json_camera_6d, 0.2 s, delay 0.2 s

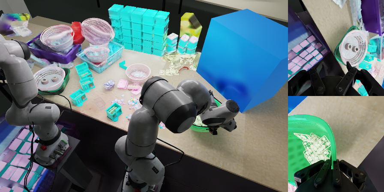R 419 211 1122, 0 47 88, 9 88 -47, 5. L -985 -110 1319, 33 40 85, 70 -71 6, 88. Camera 1117, 0 -65 -76
{"right": {"position": [0.419, 0.211, 1.122], "rotation": [0.996, -0.083, 0.044, 0.094, 0.877, -0.471], "gripper": 0.005}, "left": {"position": [-0.985, -0.110, 1.319], "rotation": [-0.632, -0.579, 0.515, 0.702, -0.709, 0.065], "gripper": 0.088}}

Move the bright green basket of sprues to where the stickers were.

{"right": {"position": [0.485, 0.126, 1.196], "rotation": [0.996, -0.068, 0.057, 0.087, 0.878, -0.470], "gripper": 0.000}, "left": {"position": [-0.985, -0.110, 1.319], "rotation": [-0.632, -0.579, 0.515, 0.702, -0.709, 0.065], "gripper": 0.088}}
